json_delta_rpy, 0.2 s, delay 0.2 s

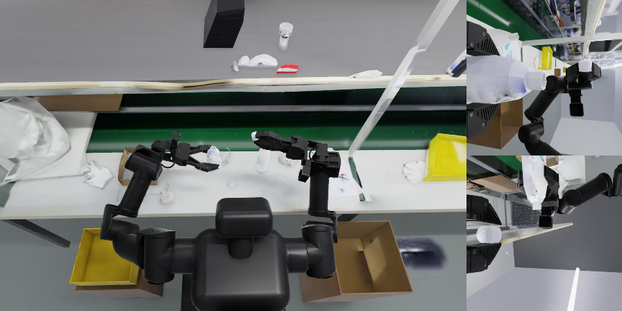R 426 -89 430, 26 96 9, 4 -10 99, 27. L 413 70 294, -6 -98 -21, -100 6 1, 59. Camera -160 42 1263, 52 -3 -85, -3 -100 2

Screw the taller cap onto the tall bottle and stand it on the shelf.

{"right": {"position": {"x": 1.0, "y": 0.3, "z": 2.7}, "rotation": {"roll": -3.3, "pitch": -16.7, "yaw": -1.4}, "grip": 0.00}, "left": {"position": {"x": -1.9, "y": -11.3, "z": 11.7}, "rotation": {"roll": 0.1, "pitch": 0.2, "yaw": -4.3}, "grip": 0.17}}
